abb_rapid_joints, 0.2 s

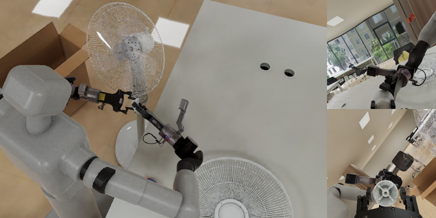R joints 42 59 -73 -90 105 17 65, 367 -75 255, 6 96 27, 57 19 -80, 61. L joints -3 34 29 -117 -9 -5 -31, 358 -46 255, 35 -93 3, -83 -33 -45, 33. Camera -286 -682 1505, 46 34 -82, 59 -80 0
T_ROB_R: MoveAbsJ [41.8,58.8,-73.4,-89.9,105.4,16.6,64.5], vmax, fine, tool0;
T_ROB_R: g_MoveTo 61.1;
T_ROB_L: MoveAbsJ [-2.5,34.0,28.8,-117.2,-9.4,-5.4,-30.6], vmax, fine, tool0;
T_ROB_L: g_MoveTo 33.1;

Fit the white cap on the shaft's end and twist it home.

T_ROB_R: MoveAbsJ [42.2,59.5,-73.2,-88.9,105.3,17.7,66.0], vmax, fine, tool0;
T_ROB_R: g_MoveTo 62.5;
T_ROB_L: g_MoveTo 0.0;
